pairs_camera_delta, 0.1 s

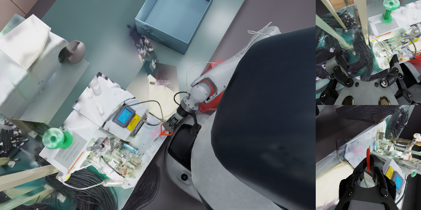R 47 115 872, -55 70 46, -39 27 -88, 8. L -303 358 547, -50 -54 68, 80 -59 12, 121. Camera 975, 0 -18 -98

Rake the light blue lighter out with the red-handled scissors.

R: position x=-23 y=+19 z=-10 rotation rx=-0.1 ry=-0.4 rz=+0.6 grip=-8
